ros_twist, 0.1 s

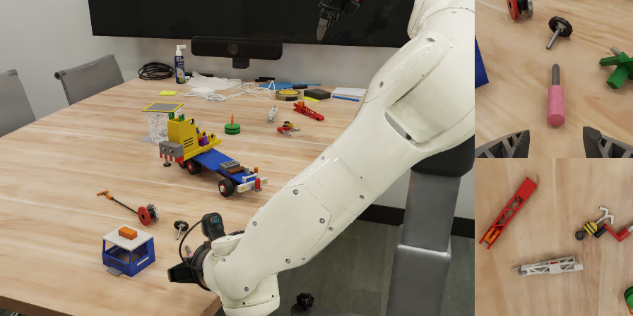R 356 -540 313, 24 -8 -97, 2 100 -8, 89. L 359 414 39, 56 -66 -50, -76 -65 0, 31. Camera 47 1043 529, 33 -86 -38, -93 -36 -1

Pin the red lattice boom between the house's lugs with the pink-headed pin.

right_twist: {linear: {x: 0.000, y: 0.000, z: 0.000}, angular: {x: 0.00, y: 0.00, z: 0.00}}
right_gripper: {position: 0.090}
left_twist: {linear: {x: 0.000, y: 0.000, z: 0.000}, angular: {x: 0.00, y: 0.00, z: 0.00}}
left_gripper: {position: 0.030}
